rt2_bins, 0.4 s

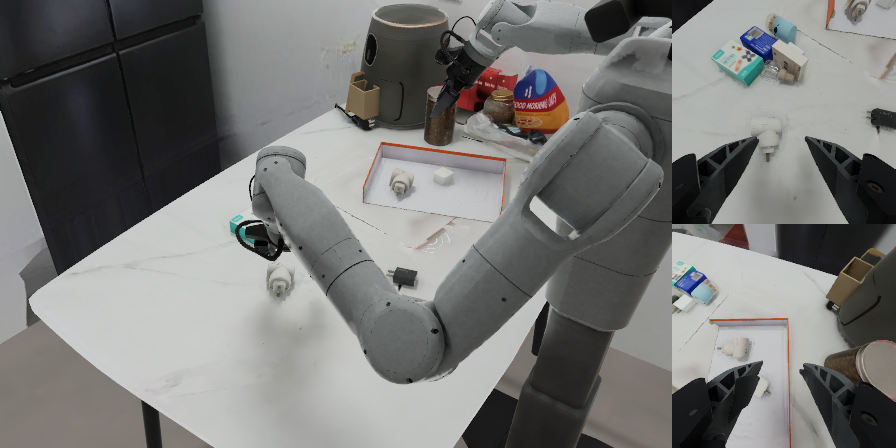R 483 -376 166, 47 17 -87, 34 -94 0, 52. L 469 192 87, 24 -37 -90, -84 -54 0, 60. Camera -123 860 817, 48 -65 -59, -80 -59 0

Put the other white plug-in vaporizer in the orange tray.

0 128 128 128 128 128 128 82 128 154 128 129 129 133 60
